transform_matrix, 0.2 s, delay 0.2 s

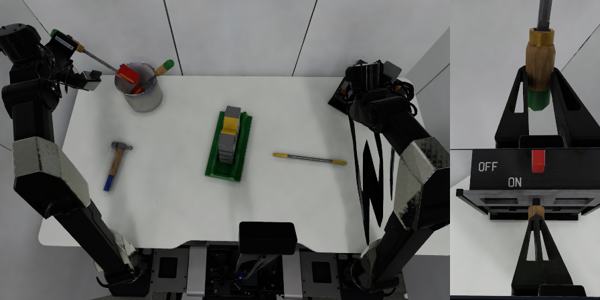R 454 -331 164, 63 -45 -64, -59 -81 -2, 0. L 510 459 305, 92 13 -37, -35 71 -61, 23. Camera 8 42 824, 39 3 -92, 3 -100 -2
right matrix: 0.508 -0.591 0.626 0.454 -0.390 -0.806 -0.445 -0.331 0.768 -0.018 -0.640 0.164; gripper: 0.000
left matrix: -0.190 -0.345 0.919 0.510 -0.689 0.714 0.126 0.459 -0.700 -0.609 -0.373 0.305; gripper: 0.023

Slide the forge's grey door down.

right matrix: 0.510 -0.596 0.620 0.454 -0.388 -0.803 -0.452 -0.334 0.767 -0.010 -0.641 0.161
left matrix: -0.190 -0.346 0.919 0.510 -0.689 0.714 0.126 0.459 -0.699 -0.609 -0.374 0.305; gripper: 0.000
